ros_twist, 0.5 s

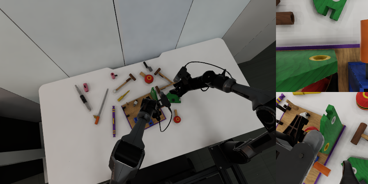R 383 -155 150, 27 51 -82, 57 -77 -29, 46. L 325 -35 40, 2 -25 -97, -99 -11 0, 47. Camera 197 119 916, 29 -10 -95, -33 -94 0

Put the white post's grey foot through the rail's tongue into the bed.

right_twist: {linear: {x: 0.000, y: 0.000, z: 0.000}, angular: {x: 0.00, y: 0.00, z: 0.00}}
right_gripper: {position: 0.045}
left_twist: {linear: {x: -0.001, y: 0.013, z: 0.041}, angular: {x: 0.00, y: 0.00, z: 0.00}}
left_gripper: {position: 0.047}
